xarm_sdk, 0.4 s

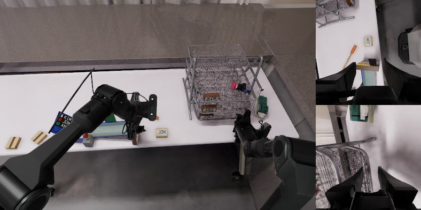R 428 -402 43, 85 -18 -49, -48 10 -87, 32. L 342 33 198, 23 -30 -93, -96 10 -27, 59. Camera 7 -2 773, 57 -4 -82, -4 -100 1
right.set_servo_cartesian([427.7, -401.7, 43.2, -119.2, 0.0, -101.9])
right.set_gripper_position(275)
left.set_servo_cartesian([342.4, 33.0, 198.2, -163.9, -15.2, -100.3])
left.set_gripper_position(502)

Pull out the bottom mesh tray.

right.set_servo_cartesian([427.4, -400.2, 46.2, -119.2, -0.1, -101.9])
right.set_gripper_position(171)
left.set_servo_cartesian([363.5, 148.1, 207.7, -160.1, -8.2, -100.5])
left.set_gripper_position(509)
